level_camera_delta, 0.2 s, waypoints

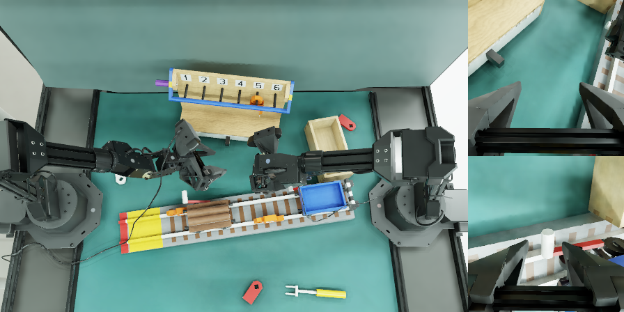R 162 975 263, 42 90 6, 89 -43 14, 36. L -31 937 311, 79 56 24, 47 -29 -83, 62. Camera 1035, 1 94 33, 100 -1 0

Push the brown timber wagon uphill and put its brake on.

R487466501500502501501 L496485490483494507494
